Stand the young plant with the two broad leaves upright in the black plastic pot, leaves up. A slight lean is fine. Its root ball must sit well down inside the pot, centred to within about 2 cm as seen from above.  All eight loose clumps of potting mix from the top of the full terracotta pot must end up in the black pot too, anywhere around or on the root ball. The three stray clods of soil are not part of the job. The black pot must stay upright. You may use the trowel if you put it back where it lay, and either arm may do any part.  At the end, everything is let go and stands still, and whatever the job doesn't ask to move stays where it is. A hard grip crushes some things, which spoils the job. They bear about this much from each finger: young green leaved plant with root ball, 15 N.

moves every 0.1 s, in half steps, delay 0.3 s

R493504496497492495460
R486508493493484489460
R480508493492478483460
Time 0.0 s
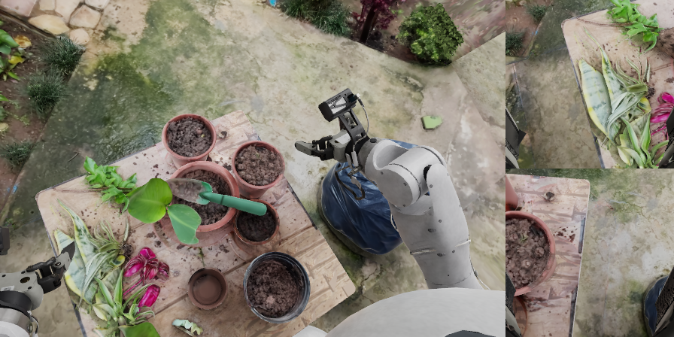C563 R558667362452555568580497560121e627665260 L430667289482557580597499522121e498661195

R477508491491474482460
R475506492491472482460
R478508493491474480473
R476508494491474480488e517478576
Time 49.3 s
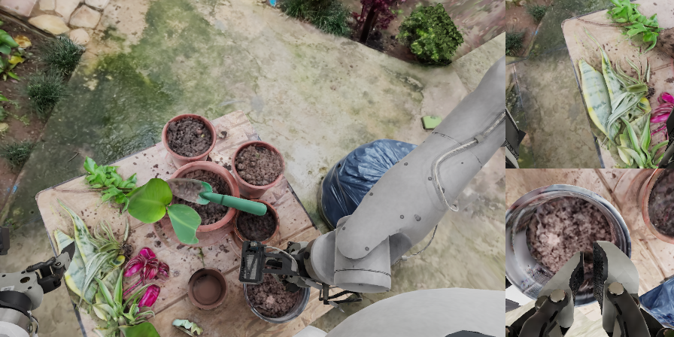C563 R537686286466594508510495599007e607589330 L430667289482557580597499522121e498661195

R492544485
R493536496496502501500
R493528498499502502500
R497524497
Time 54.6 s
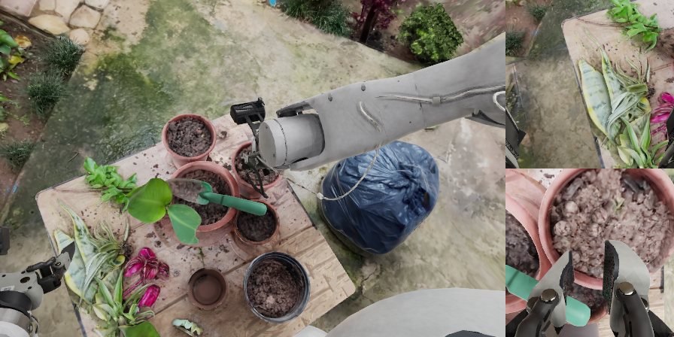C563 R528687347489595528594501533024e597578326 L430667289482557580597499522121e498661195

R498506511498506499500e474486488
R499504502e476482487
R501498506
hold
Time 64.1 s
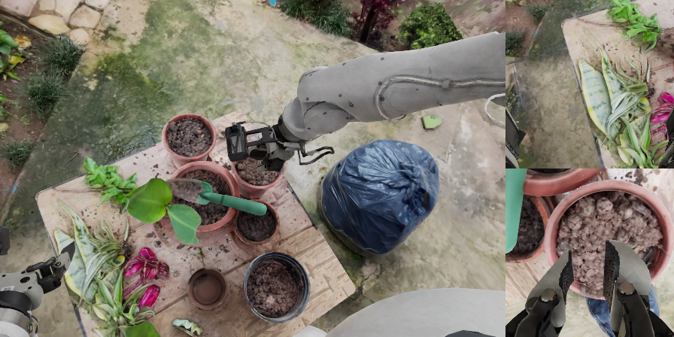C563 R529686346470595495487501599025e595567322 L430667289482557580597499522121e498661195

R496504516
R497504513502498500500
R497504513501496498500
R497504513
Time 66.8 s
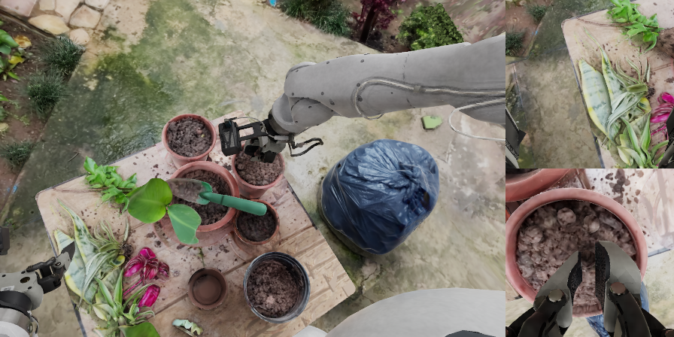C563 R527691353473596496484500599010e591575324 L430667289482557580597499522121e498661195

R496494501
R496494501
R496494501
R496494501
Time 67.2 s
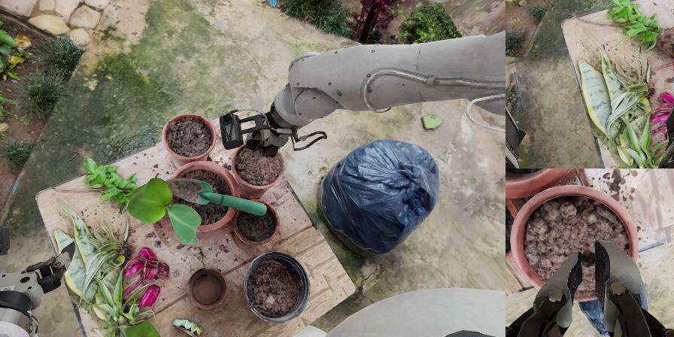C563 R527686353473596496484500599010e594572324 L430667289482557580597499522121e498661195

R498496500
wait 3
R505494470497500503500
R509490442495500505500
R509490442495500505500
R510490440495500505500
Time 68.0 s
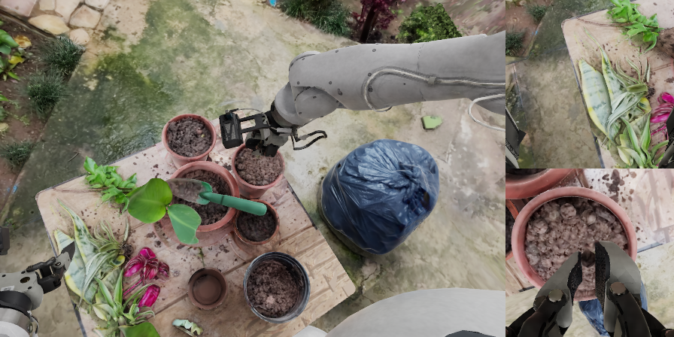C563 R527685353473596496484500599010e594572324 L430667289482557580597499522121e498661195

R511490434493500506500
R513490425493500506500e540488503
R508492451495502503500e534496504
R509496446493500504500
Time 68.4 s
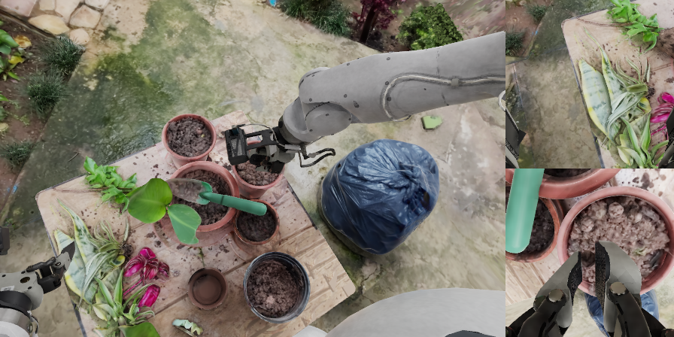C563 R529683340469595492485503599010e599567323 L430667289482557580597499522121e498661195

R510498438495502505500
R513498425493500506500
R508498447495500505500
R508500449495500505500e526508506
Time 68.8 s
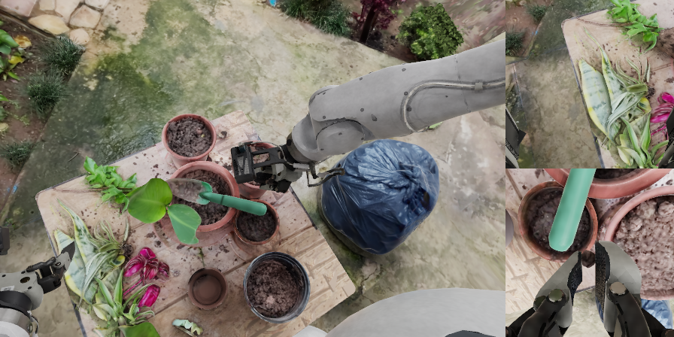C563 R531682329466593489485506599010e605565323 L430667289482557580597499522121e498661195

R510502438495500505500e529512507
R514504422491500506500
R511504444493500506500
R511506446495500503500
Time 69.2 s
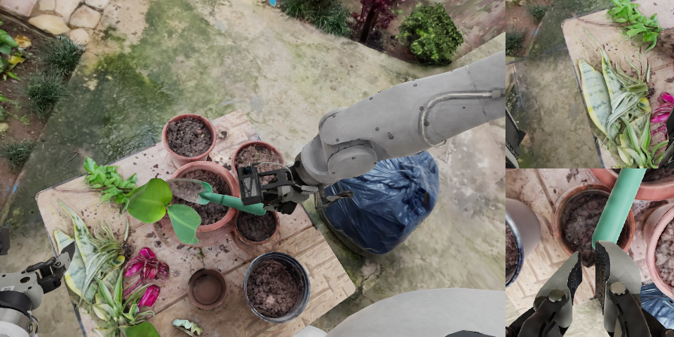C563 R533682317462592487485508599010e609565324 L430667289482557580597499522121e498661195

R511508437495502505500
R513510421491500506500
R511508444493500504500
R511508446495500503500e511524510
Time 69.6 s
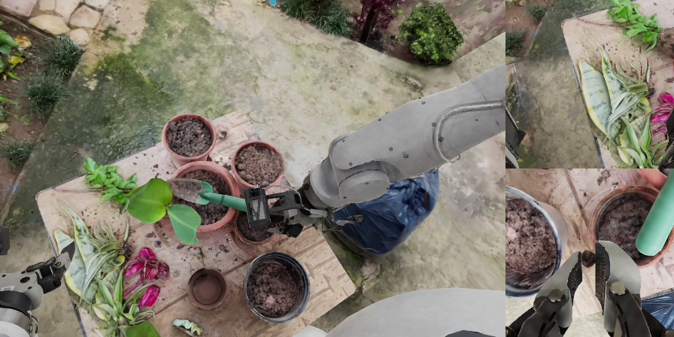C563 R535683305459590484486511598010e612566324 L430667289482557580597499522121e498661195

R509510436495500505500e511532512
R511512419489500505500
R509508442493500504500
R501526452495500503500
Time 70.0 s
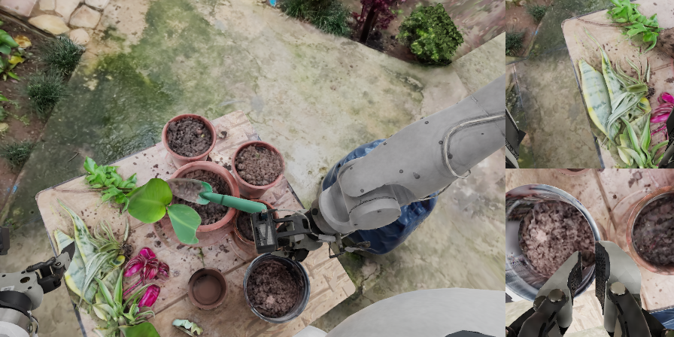C563 R537684294455588482486513598010e613569326 L430667289482557580597499522121e498661195

R491544453495500503500
R491552447494498501500
R493536463
R492532477496500501500e485544506
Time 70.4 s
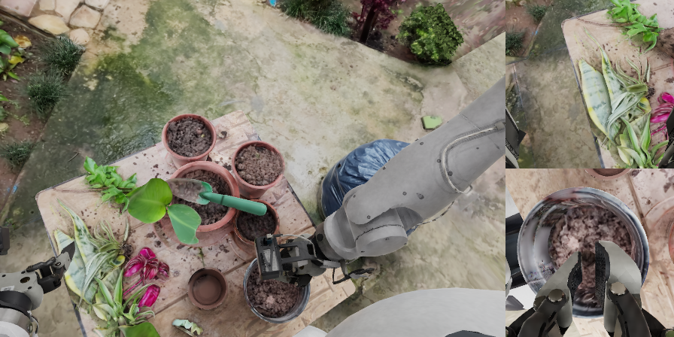C563 R537686284452585479486516598010e613574327 L430667289482557580597499522121e498661195

R487534489e489544505
R489532490
R489526490
R490522492
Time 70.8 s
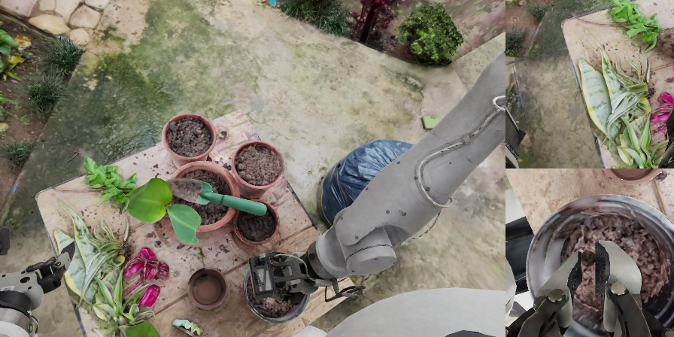C563 R535695276451584476485519597010e606584329 L430667289482557580597499522121e498661195

R493518496
R495516495499500502500
R493514496
R497512497
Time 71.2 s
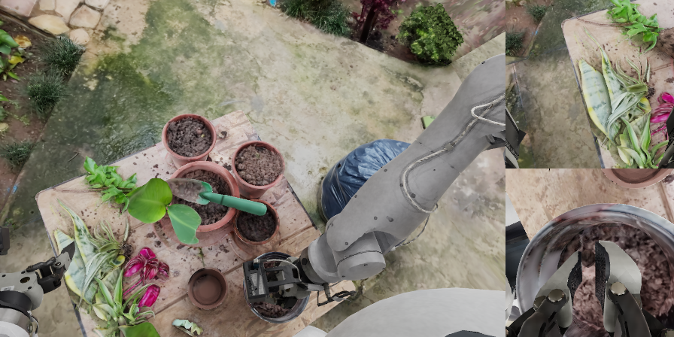C563 R533699275451584476486520597010e604589329 L430667289482557580597499522121e498661195

R497510497500498500510
R497512497500498500510
R497510497500500500508
R500504498
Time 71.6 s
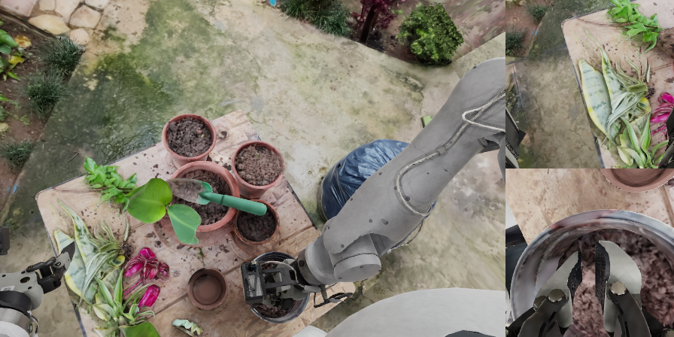C563 R532702275450583476486520597010e602592329 L430667289482557580597499522121e498661195

hold
hold
hold
R512472507
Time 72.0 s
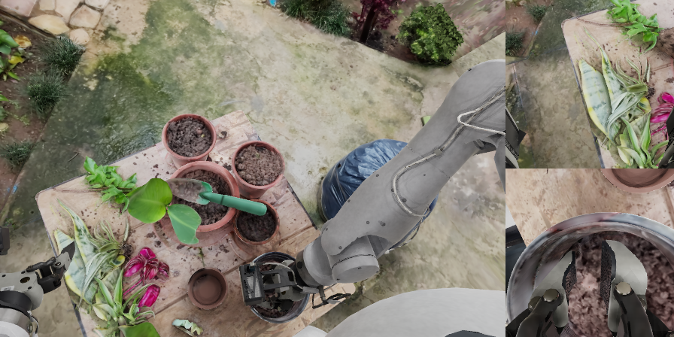C563 R532703274451583476485520597019e601593329 L430667289482557580597499522121e498661195

R526442514501502498500
R531422536
R527414551504504499500
R509440570508508498500e570450491
R493466574507508496500e548476492
R485478572505508497500
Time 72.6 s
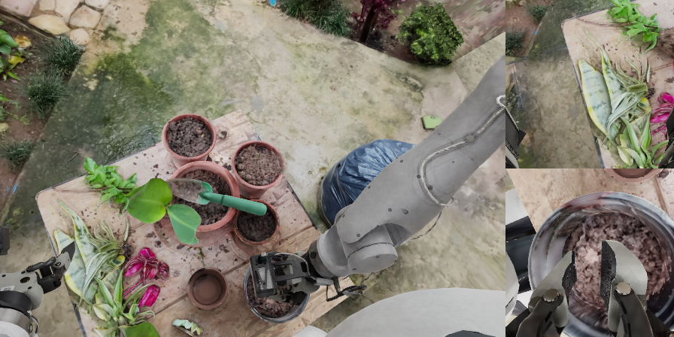C563 R536691278452584476486520597019e609583329 L430667289482557580597499522121e498661195

R481484575508506498500
R482490577508506498500
R481492575505506497500
R479492575505506497500
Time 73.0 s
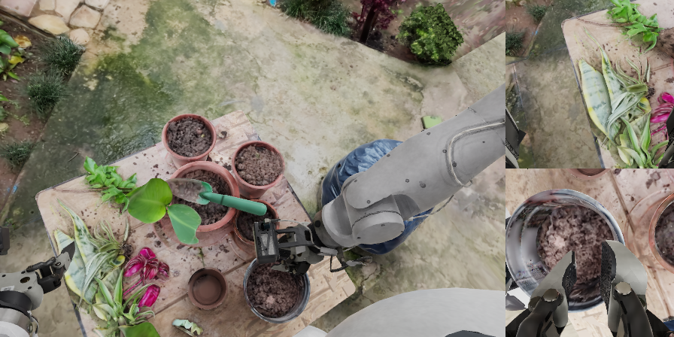C563 R536685290453586481491517598019e618576328 L430667289482557580597499522121e498661195

R480492577507506496500e504508501
R481492573507506496500e505510503
R480496571505508497500
R481500573505508497500
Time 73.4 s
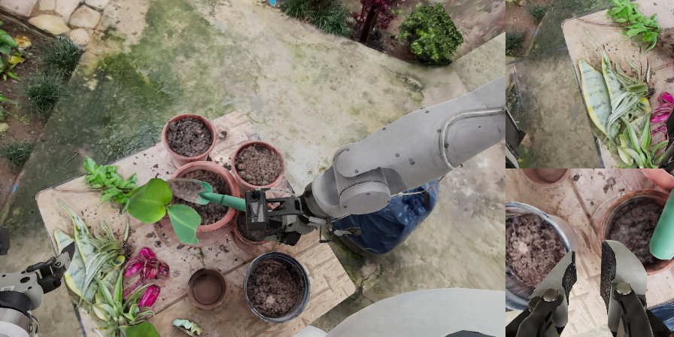C563 R532683306455588487495512599019e618574327 L430667289482557580597499522121e498661195

R480500571505506497500
R482504570505504495500
R482508570505504495500
R482508570505506497500e485524508
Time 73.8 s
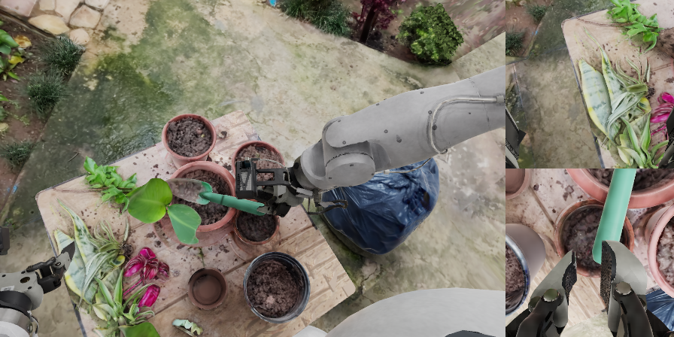C563 R529682321457590493500508600019e617575327 L430667289482557580597499522121e498661195

R482512568505506497500e485530508
R483516564503506497500
R487518555503504497500
R489514540
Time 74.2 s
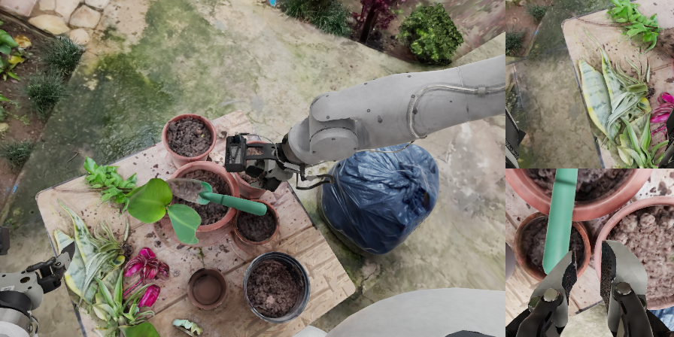C563 R525683335459591497503504600019e613577328 L430667289482557580597499522121e498661195

R491510531501502498500
R493510529
R493508522501502498500
R496508517
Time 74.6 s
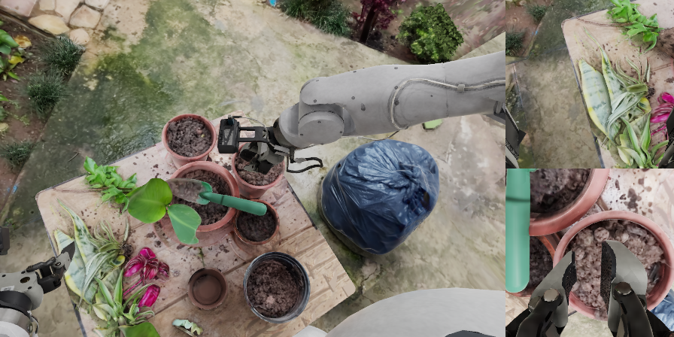C563 R522685345461592500506502600019e610581329 L430667289482557580597499522121e498661195

R497506513
R497506513501502498500
R497506513
R497506511e499514502
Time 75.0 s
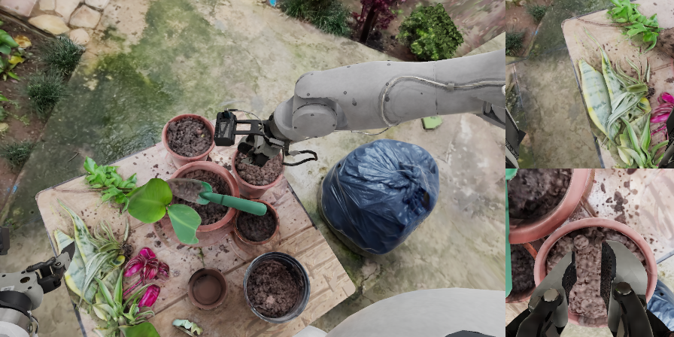C563 R521687350462592502507501600019e607583329 L430667289482557580597499522121e498661195

R498506511e500514502
R499504506
hold
hold
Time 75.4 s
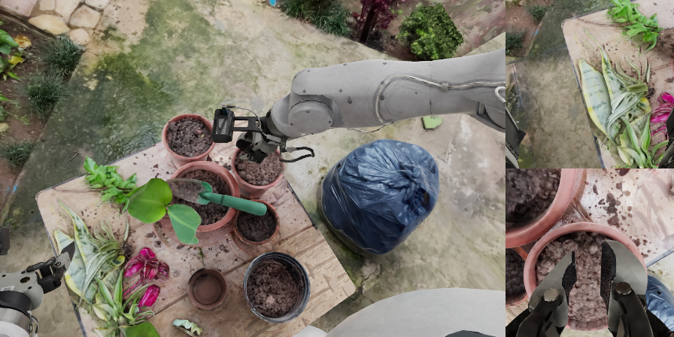C563 R520687352462593503508500600019e606584329 L430667289482557580597499522121e498661195

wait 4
R500510500
R500518500
R500520498
R500514500
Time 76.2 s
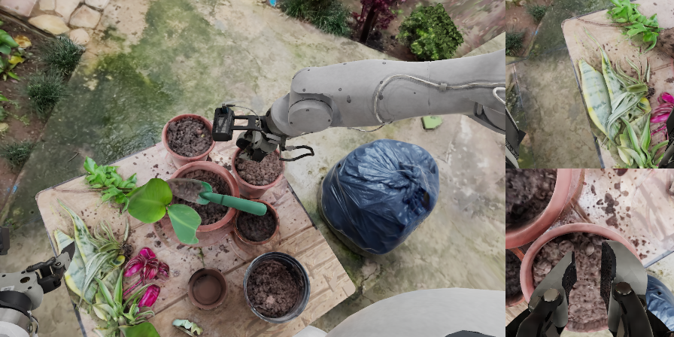C563 R520688353463593503508501600019e606585329 L430667289482557580597499522121e498661195

R502514501
R502514501
R502516500
R502514500
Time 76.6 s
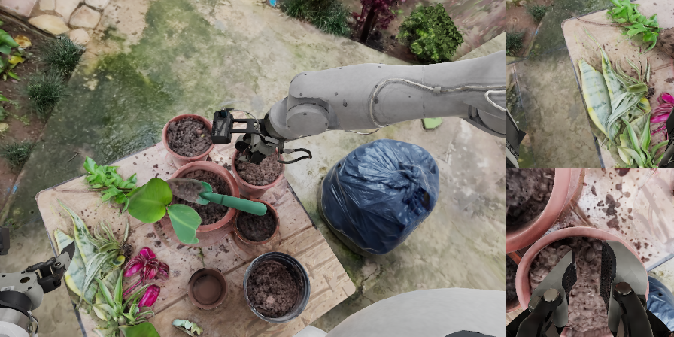C563 R520691353462593502508501600019e605587329 L430667289482557580597499522121e498661195

R502512500
R502508500
R502506500
R502506500
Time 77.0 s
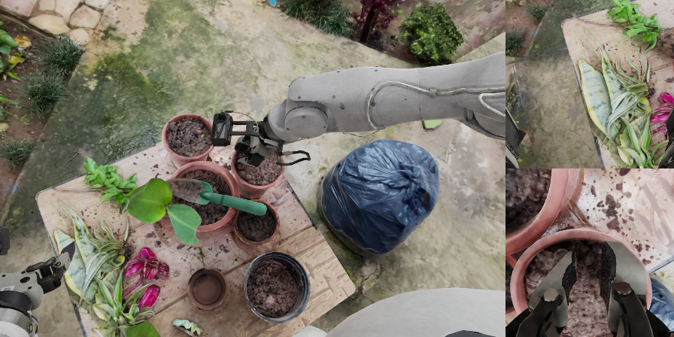C563 R520693353462593502508501600019e604588329 L430667289482557580597499522121e498661195

R502506500
R504504499
R504504499
R504504499
R504504499
R504504499
R504504499
R504504499
R504504499
R504504499
R504504499501500498487
R504504499501500498487
R501504498500500500493
R501504496
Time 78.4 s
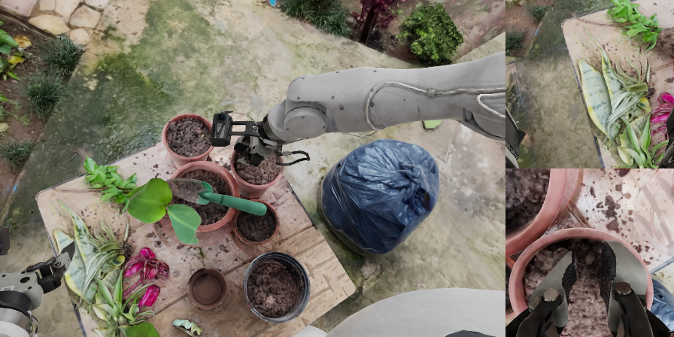C563 R520693354462593503508500600017e604588329 L430667289482557580597499522121e498661195

R501502496
R503502495
R503484497500500498504
R501466498
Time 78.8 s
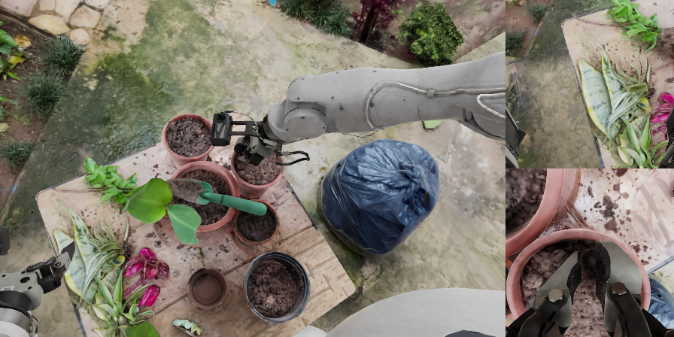C563 R520693354462593504509500600011e604588329 L430667289482557580597499522121e498661195

R497452503
R496448507
R496464507
R495482505
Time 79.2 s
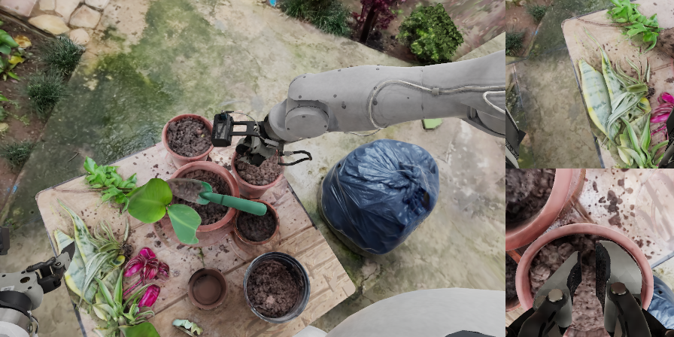C563 R521691352464593503508500600011e605586329 L430667289482557580597499522121e498661195

R499494502
R499494502
R497494503
R497494503
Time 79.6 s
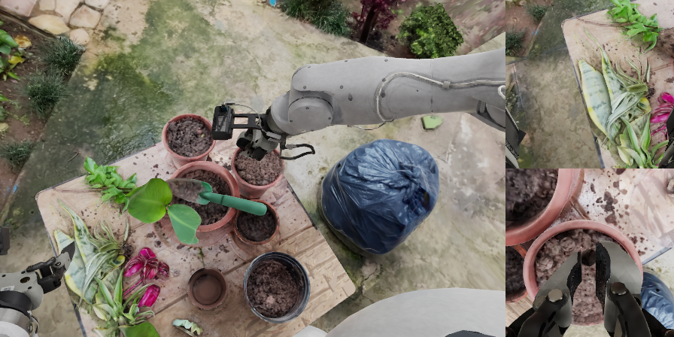C563 R521686353464593503508500600011e606583329 L430667289482557580597499522121e498661195

R499494502
R499496502
hold
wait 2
R507496471494496499500
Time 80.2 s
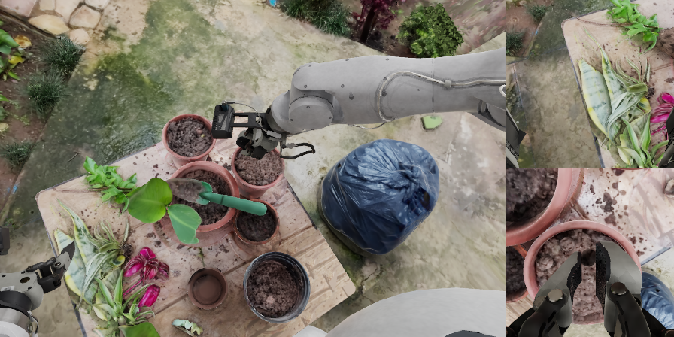C563 R520685353463593503509500600011e606583329 L430667289482557580597499522121e498661195

R516492440489490497500
R513492452491492496500
R513492453491492496500
R516490440487492497500
R518490430486490495500e523502503
R518492432486490495500e523508503
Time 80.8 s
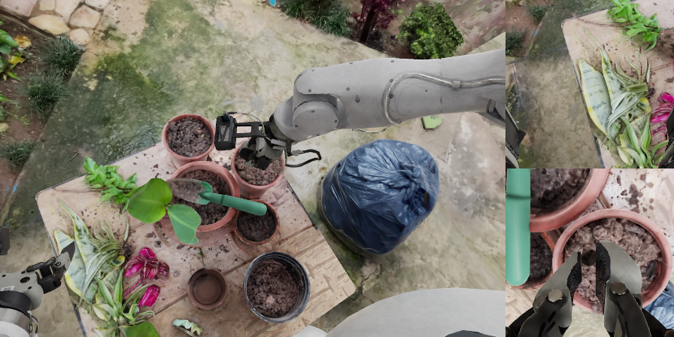C563 R523684344465594496504506600011e609582329 L430667289482557580597499522121e498661195

R518496430487490497500
R522502429486490495500
R520502429486490495500
R520500429486490495500
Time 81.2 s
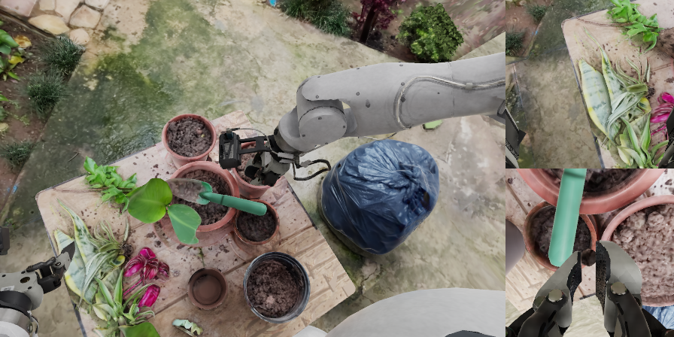C563 R526682333469594486498514599011e612581329 L430667289482557580597499522121e498661195

R520502429484488494500
R520504429484488496500e507520504
R518506430486490495500e509526504
R519508427486490495500
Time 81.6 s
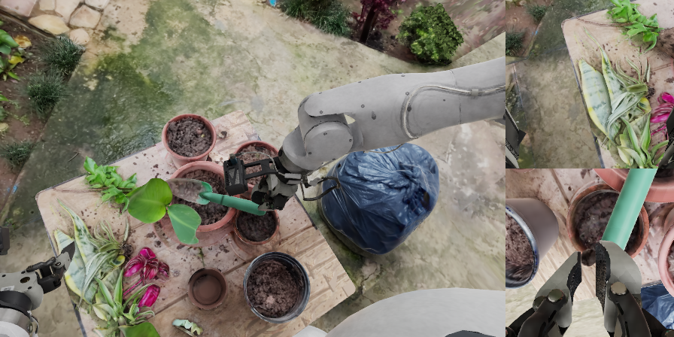C563 R531682316474593473491525596011e614582329 L430667289482557580597499522121e498661195

R519508427486490495500
R521510427484490494500
R521510427486490493500
R519514427486488493500
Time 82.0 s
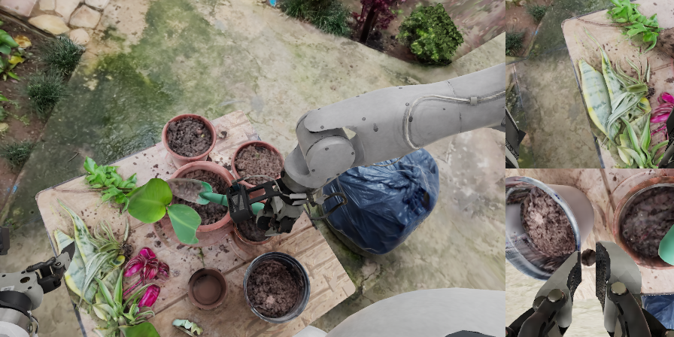C563 R534683303480591463485535593011e614585330 L430667289482557580597499522121e498661195

R521518425484486494500e488536503
R520520429484488494500e490542502
R513534435487492497500
R507546445491494498500
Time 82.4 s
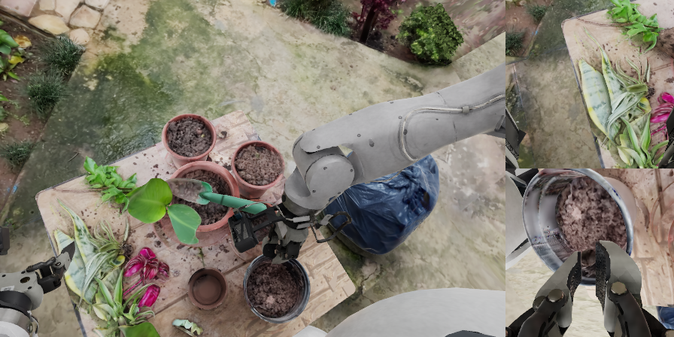C563 R538685289487587453480544587011e612588330 L430667289482557580597499522121e498661195

R507548453493494498500
R507536469495496497500
R505532478
R502532483
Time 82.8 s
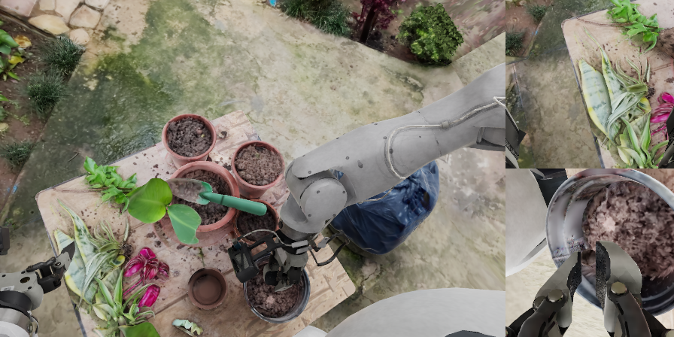C563 R540691277491583445476551582011e609595330 L430667289482557580597499522121e498661195

R503530485498498499500
R502524489
R502520491
R502518491
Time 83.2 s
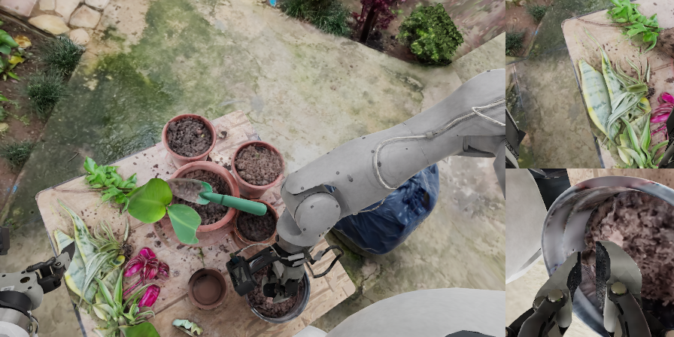C563 R540697273493583444476553581011e606599330 L430667289482557580597499522121e498661195

R502518491500500498500e497522497
R502516493e500520498
R500512492498500499514
R499512496500500500513
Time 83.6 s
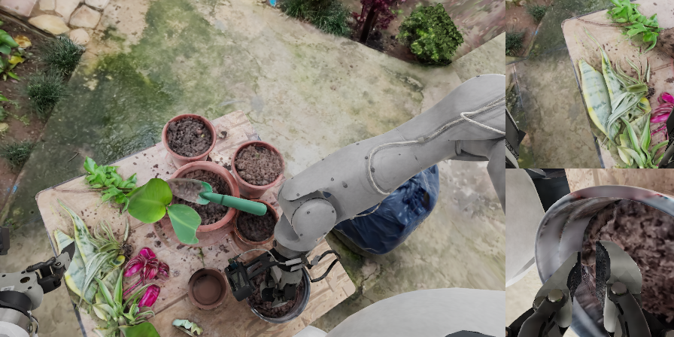C563 R540701271494582443475554581011e604602329 L430667289482557580597499522121e498661195

R499508496500500500508
R501504498
R501504498
hold
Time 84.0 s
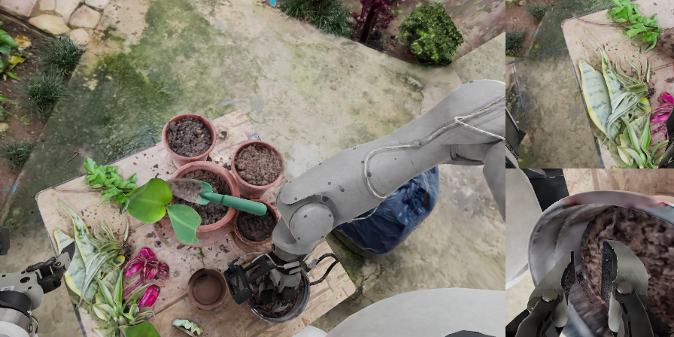C563 R540703270494582443475554580021e604604329 L430667289482557580597499522121e498661195

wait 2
R502470516502500501500
R502436534
R494416561508502506500
R488414577511502510500
R482440578513504509500e546470501
